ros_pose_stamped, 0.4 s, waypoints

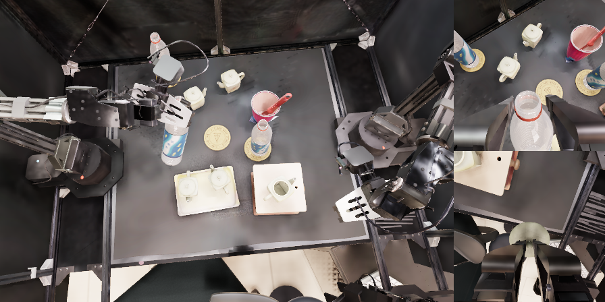R -236 -266 271, 0 -1 -100, 25 -97 1, 7. L 73 126 295, 49 -33 -80, -58 -82 -2, 35. Camera -273 28 933, 30 -2 -95, -10 -100 -1
right_pose: {position: {x: -0.2364, y: -0.2664, z: 0.2707}, orientation: {x: 0.992, y: 0.125, z: 0.001, w: 0.007}}
right_gripper: {position: 0.0068}
left_pose: {position: {x: 0.0730, y: 0.1256, z: 0.2950}, orientation: {x: 0.904, y: -0.291, z: 0.301, w: 0.087}}
left_gripper: {position: 0.0354}

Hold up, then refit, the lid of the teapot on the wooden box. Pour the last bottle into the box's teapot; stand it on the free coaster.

right_pose: {position: {x: -0.2381, y: -0.2703, z: 0.2736}, orientation: {x: 0.992, y: 0.128, z: -0.003, w: 0.002}}
right_gripper: {position: 0.0000}
left_pose: {position: {x: -0.0224, y: 0.0216, z: 0.3305}, orientation: {x: 0.809, y: -0.490, z: 0.219, w: 0.239}}
left_gripper: {position: 0.0000}
